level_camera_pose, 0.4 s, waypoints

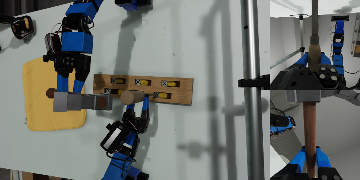R -293 341 -16, -8 0 -100, -36 -93 3, 16. L -200 523 -27, 29 5 95, -96 2 29, 29. Camera 699, -38 93 -1, 93 38 0
R427585246492500400464407503016 L450631243529505595404502529029

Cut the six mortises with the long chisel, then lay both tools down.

R426588246492498400468405504000 L450630243529505595404502529000
